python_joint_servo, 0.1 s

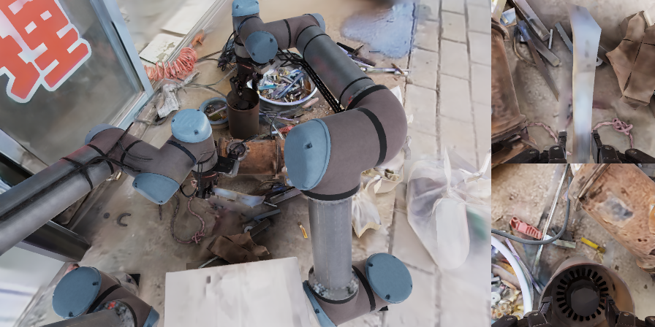R joints 106 -58 63 -93 -90 -22, 645 -65 220, -3 -1 -100, -62 78 1, 61. L joints -122 -78 -119 -71 90 -105, 270 62 205, 4 -1 -100, -96 28 -4, 29. Camera -88 -36 924, 52 -1 -85, -4 -100 -2
right.servo_j([1.844, -1.013, 1.091, -1.616, -1.573, -0.388])
right.gripper.move(0.061)
left.servo_j([-2.126, -1.363, -2.071, -1.235, 1.575, -1.828])
left.gripper.move(0.029)

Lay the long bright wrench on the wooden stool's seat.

right.servo_j([1.692, -1.199, 1.356, -1.736, -1.476, -0.436])
right.gripper.move(0.038)
left.servo_j([-2.294, -1.301, -1.914, -1.467, 1.584, -2.073])
left.gripper.move(0.000)
